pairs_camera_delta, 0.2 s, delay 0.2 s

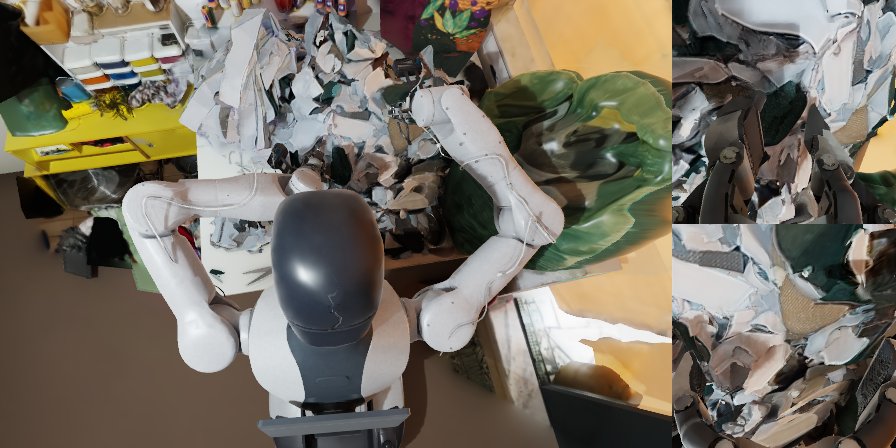R 194 -320 953, -12 -29 95, 98 -19 7, 121. L -58 -201 1027, 11 -53 84, 47 -72 -52, 27. Camera 1176, -1 -30 -95

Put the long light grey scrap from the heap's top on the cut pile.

L: position x=+77 y=-37 z=+16 rotation rx=+4.3 ry=-0.4 rz=-14.6 grip=+5
